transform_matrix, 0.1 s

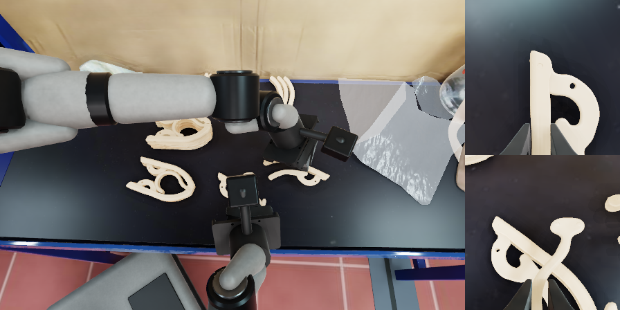R 441 29 49, 37 70 -61, 89 -46 1, 9. L 585 23 36, 23 -44 -87, -89 -45 0, 11. Camera 365 -80 550, 21 36 -91, 83 -56 -3
right matrix: 0.272 0.887 0.374 0.441 0.546 -0.462 0.699 0.029 0.792 0.014 -0.610 0.049; gripper: 0.009
left matrix: 0.394 -0.891 0.226 0.585 -0.774 -0.454 -0.441 0.023 0.496 -0.002 -0.868 0.036; gripper: 0.011

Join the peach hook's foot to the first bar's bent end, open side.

right matrix: 0.285 0.877 0.386 0.437 0.535 -0.480 0.695 0.043 0.795 0.008 -0.606 0.048; gripper: 0.000
left matrix: 0.393 -0.891 0.227 0.585 -0.775 -0.453 -0.440 0.023 0.495 -0.003 -0.869 0.036; gripper: 0.000
